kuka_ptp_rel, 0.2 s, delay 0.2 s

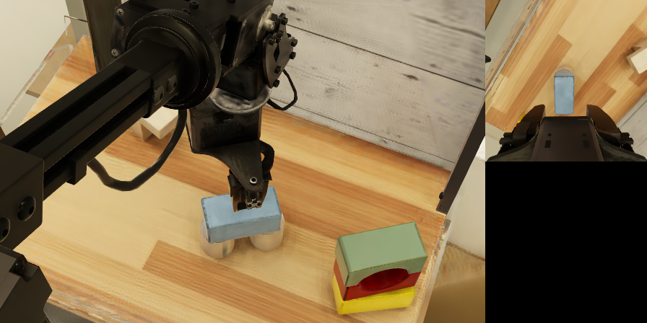R joints 0 0 26 4 64 -129, 276 -10 118, 0 1 -100, 81 58 1, 43. Camera 7 -129 604, 48 21 -85, 40 -92 0

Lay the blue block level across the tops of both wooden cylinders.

PTP_REL {A1 0.05, A2 -0.06, A3 0.15, A4 0.00, A5 -0.10, A6 0.11}
GRIP(43.9)
